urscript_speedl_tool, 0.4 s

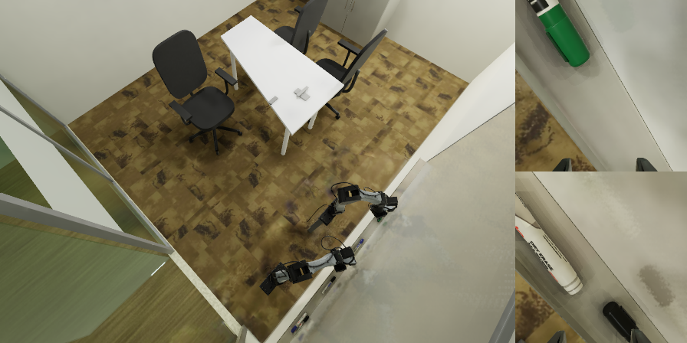R 515 1621 46, 37 87 -31, 13 -38 -91, 28. L 820 1639 369, 27 90 -35, 24 -41 -88, 28. Camera 1735, 0 92 40, 100 0 0

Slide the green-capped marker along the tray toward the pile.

speedl(in_tool([0.122, -0.021, 0.046, 0.17, -0.06, -1.00]), a=5) # right
rq_move(181) # right
speedl(in_tool([0.113, -0.018, 0.066, 0.08, 0.00, -0.87]), a=5) # left
rq_move(181) # left
